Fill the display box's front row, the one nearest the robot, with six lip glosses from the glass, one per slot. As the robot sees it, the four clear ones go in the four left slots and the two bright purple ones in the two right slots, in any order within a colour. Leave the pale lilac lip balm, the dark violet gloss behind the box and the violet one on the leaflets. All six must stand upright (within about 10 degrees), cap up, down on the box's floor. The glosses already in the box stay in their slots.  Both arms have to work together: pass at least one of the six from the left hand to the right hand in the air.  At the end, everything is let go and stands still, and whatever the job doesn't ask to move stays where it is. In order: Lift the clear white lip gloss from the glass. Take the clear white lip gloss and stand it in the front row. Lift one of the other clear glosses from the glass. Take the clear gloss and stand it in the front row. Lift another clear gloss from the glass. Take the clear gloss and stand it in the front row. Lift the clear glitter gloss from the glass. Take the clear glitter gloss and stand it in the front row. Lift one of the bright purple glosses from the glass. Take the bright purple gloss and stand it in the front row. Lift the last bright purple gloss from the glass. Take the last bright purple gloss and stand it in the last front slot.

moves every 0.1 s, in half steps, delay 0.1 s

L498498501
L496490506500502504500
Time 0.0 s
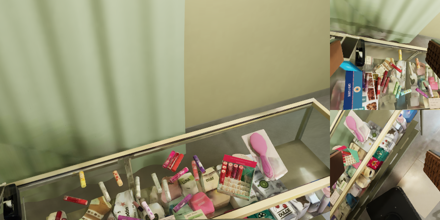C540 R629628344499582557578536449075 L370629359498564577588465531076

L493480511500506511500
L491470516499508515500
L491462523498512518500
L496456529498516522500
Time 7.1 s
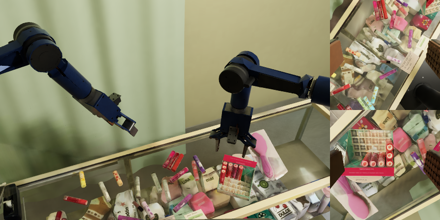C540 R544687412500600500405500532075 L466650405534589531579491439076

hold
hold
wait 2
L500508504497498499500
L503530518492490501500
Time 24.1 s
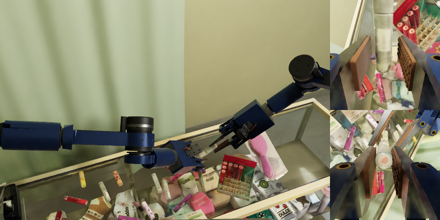C540 R530676411426567490435433536016 L521685410551564558544539419027

R523478504 L483478483
R505492502 L497494497
L500500500
hold
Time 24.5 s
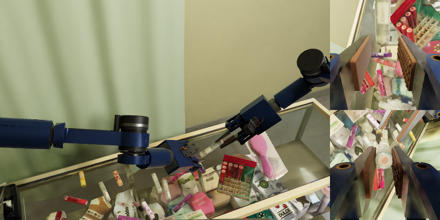C540 R534672412426567491435433536016 L519681407551564558544539419027

hold
R499506496499500496500
R498524488497496486500
R500544478496492474500
R501558474495490464500
R506562476496488456500
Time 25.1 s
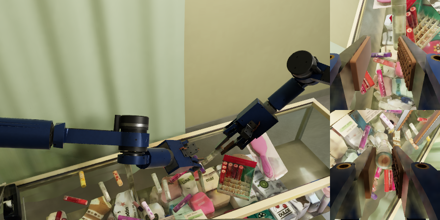C540 R535679409437576487425444536016 L519681407551564558544539419027

R511560485501490451500
R518552495505496447500
R519538506510498447500
R516524515514500452500
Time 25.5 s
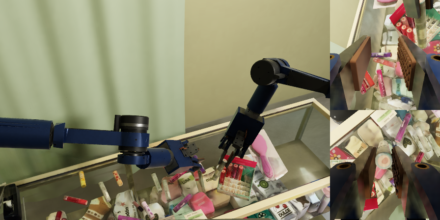C540 R539691407470594485409476533016 L519681407551564558544539419027

R513512518515502460500
R508502516515502471500
R502498512509502484500
R500500504502500495500
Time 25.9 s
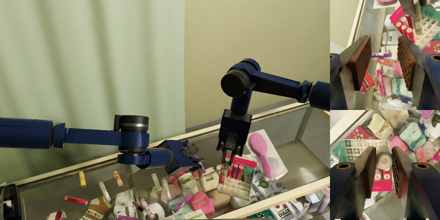C540 R542693410496600495406497533016 L519681407551564558544539419027

hold
hold
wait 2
L486508509496494500500
L446530533481474496500
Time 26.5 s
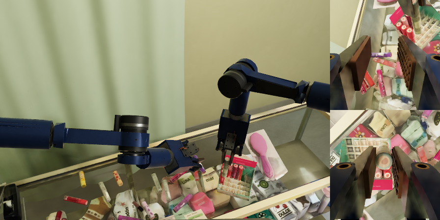C540 R542693410497600496406499533016 L518682408551564558544538419027

L393560556464446495500
L346586563450424493500
L318602550441408492500
L302608524437398492500
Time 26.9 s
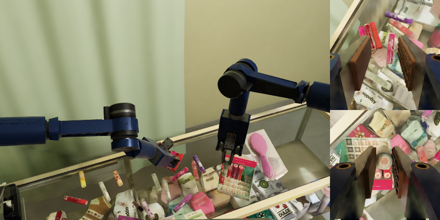C540 R542693410497600496406499533016 L493696418528579554579513440027

L304602491437396492500
L320586466440398493500
L348566449444406493500
L385546445453422494500
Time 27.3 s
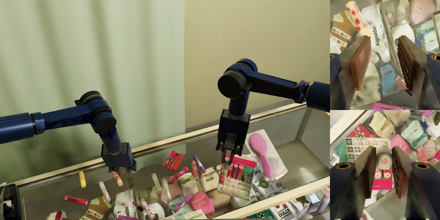C540 R542693410497600496406499533016 L454716414502597522599495511027

L419528456465440498500
L455514472478464500500
L483506489493488498500
L496502500
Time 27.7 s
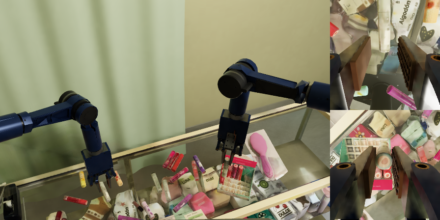C540 R542693410497600496406499533016 L439721407500600501588500547027

hold
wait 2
R502508499499500496500 L502504499
R502516499 L502510499
R499520498498500494500 L500512500
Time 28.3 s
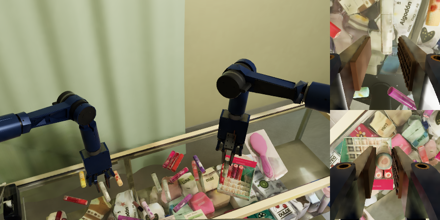C540 R543694411498600495406500533016 L439722407500600500588500548027

R499514498 L500508500
R497514497 L500506500
R500516500 L500506500
R500520500 L500504500
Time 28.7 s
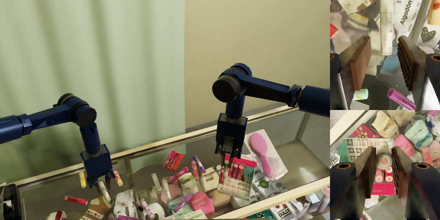C540 R543697410500600494406502533016 L439723406500600500588500548027

R500520500 L501504502
R500518500 L501504502
R500518500 L500504500
R500516500 L500504500
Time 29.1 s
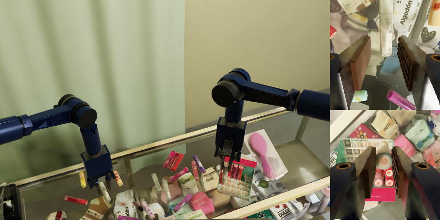C540 R543701410500600494406502533016 L439724407500600500588500548027

R499516498 L500504500
R499514498 L500504500
R500512500 L498504501
R500506500
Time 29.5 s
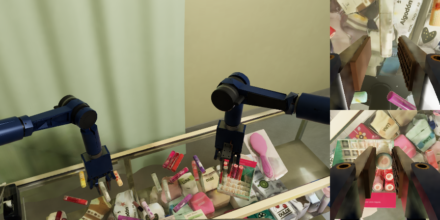C540 R542704410500600494406502533016 L439725407500600500588500548027

R500506500 L501504502
R499508503 L501506502
R499510503 L500506500
R500508500 L500506500
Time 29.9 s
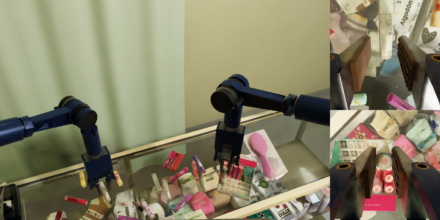C540 R542706411500600494406502533016 L439726407500600500588500548027

R500506500 L500506500
R500506500 L500506500
R500506500 L501504502
R498504501 L501504502
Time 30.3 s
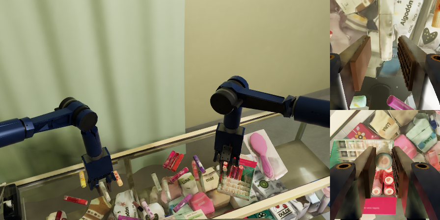C540 R542707411501600494406502533016 L439727407500600500588500548027

R498504501 L500504500
R500506500 L500504500500498500500
R500506500 L500504500
R501504502 L500504500
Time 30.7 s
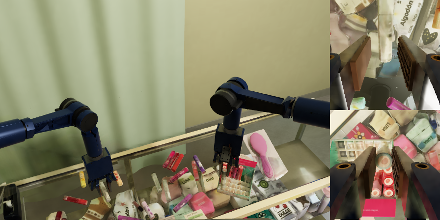C540 R542708411501600494406502533016 L439728407500600500588500548027

R500504500 L500504500
R500504500 L501504502
R498504501 L500504500
R498506501 L500504500
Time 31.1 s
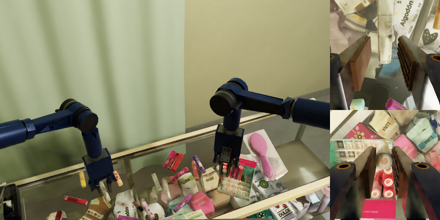C540 R542709411501600494406502533016 L439728407500600500587500548027

R500506500 L500504500
hold
hold
hold
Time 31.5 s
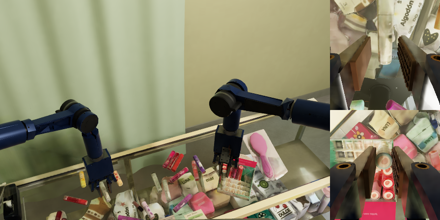C540 R542710411501600494406502533016 L439729407500600500587500548027

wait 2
R498500501 L501502502
R497502503
R495502504 L500502500
hold
R496500501 L500504500
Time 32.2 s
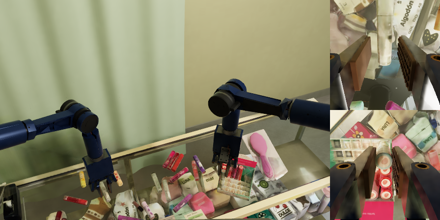C540 R541710412500600495406502533016 L439729407500600500587500549027

R496500501
R496502501 L500504500
hold
R498502501 L501502502
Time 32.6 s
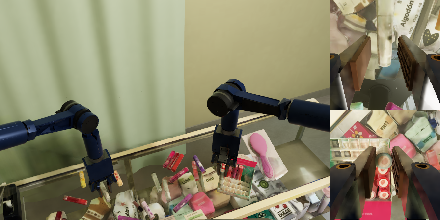C540 R541710412500600495406502533016 L439730407500600500587500549027

R500504500 L501502502
hold
R500502500 L500504500
R500504500 L500504500
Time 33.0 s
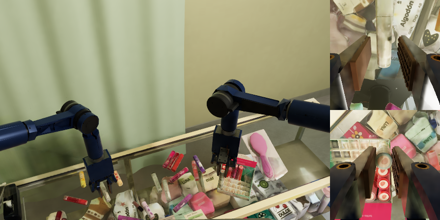C540 R541711412501600494406502534016 L439730407500600500587500549027

hold
R500502500 L500502500
R500504500 L500504500
hold
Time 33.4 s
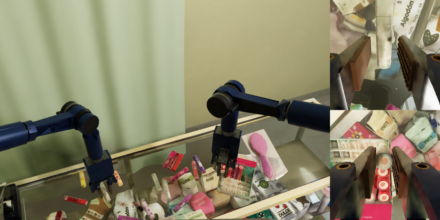C540 R541711412500600494406502533016 L439731407500600500587500549027

R500504500 L500502500
R498504501 L499502503
L498502501
R500502500 L500504500
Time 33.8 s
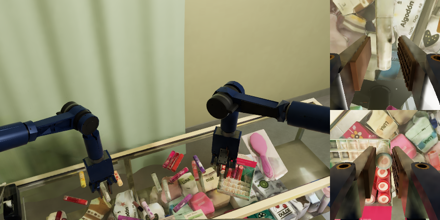C540 R541712412501600494406502533016 L439731408500600500587500549027

R500504500 L500504500
hold
R500504500 L500502500
R500504500 L501504502
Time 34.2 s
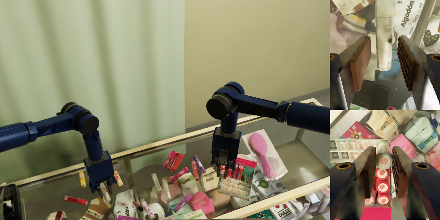C540 R541713412501600494406502533016 L439732407500600500587500549027

hold
R500504500 L498504501
R500506500 L498504501
hold
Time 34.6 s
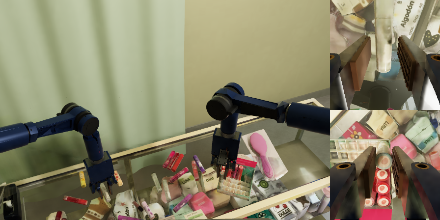C540 R541714412501600494406502533016 L439732408500600500587500549027

R500502500 L500502500
R500504500 L500504500
hold
R500504500
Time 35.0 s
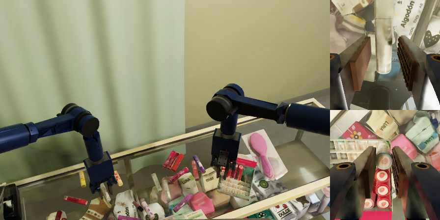C540 R541714412501600494406502533016 L439733408500600500587500549027

R500504500 L500504500
hold
R500504500
R500504500 L498502501
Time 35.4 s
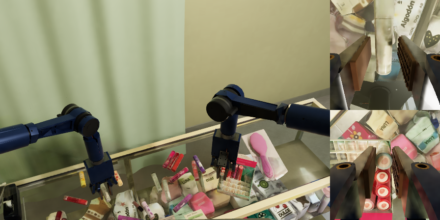C540 R541715412501600494406502533016 L439733408500600500587500549027

hold
hold
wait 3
R500502500500500500517 L500500500500502500483
R500500500500500500517 L500500500500502500483
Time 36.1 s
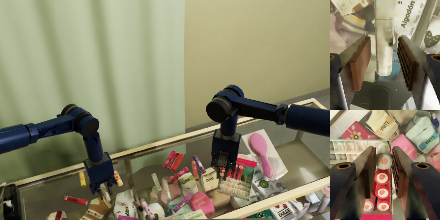C540 R541715412501600494406502533017 L439734408500600500588500548025

R500500500500500500513 L500500500500500500488
hold
hold
hold
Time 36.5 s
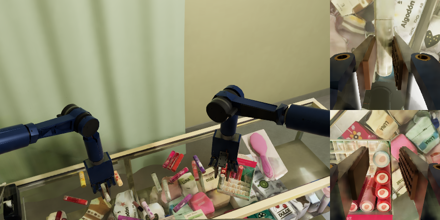C540 R541715412501600494406502533031 L439734408500600500588500548015

L500500500500500500505
R500492500 L500492500
R500482500 L500482500
R500468500 L500470500
R500460500 L501460502
R496466501504492505500 L512466504505508502500
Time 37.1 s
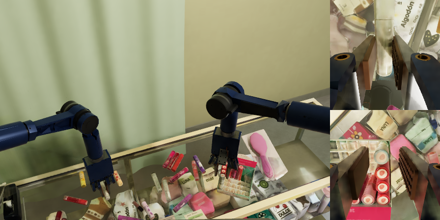C540 R541711412501600494406502533031 L439730408500600500588500548015

R493476503507484508500 L523476504510516505500
R493476503509478512500 L537472501517522506500
R488470502510474515500 L544466503521528509500
R490466502512472515500 L546464504521530509500
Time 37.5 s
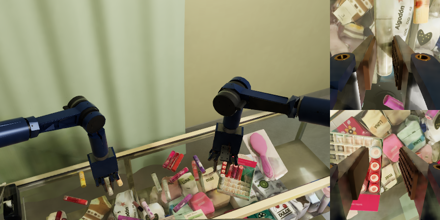C540 R538705412494600499402494520031 L444723409496599510593500537015

R490468502512472515500 L548464503523530509500
R488468502513472517500 L548464501523530509500
R487468501513472517500 L548462501522530507500
R489466500512472515500 L548464503522530507500
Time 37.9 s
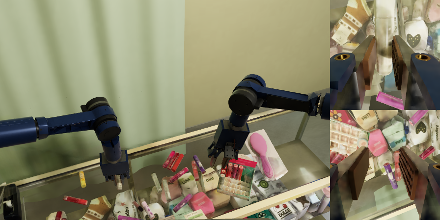C540 R535699412481598506402481497031 L454716409494596527599502515015

R490466502512474515500 L548464501521530509500
R490468502512474515500 L549464501521530509500
R489468500512472515500 L549464501523530509500
R488468502513472517500 L548464503523530509500
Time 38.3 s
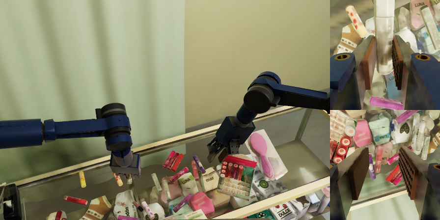C540 R532692412469594509408472474031 L464708410496590543600507494015

R488468502511472517500 L548464503521528509500
R489468500510472515500 L549464501521528509500
R489468500512474515500 L549464501523530509500
R487468501512474515500 L549464501523530509500
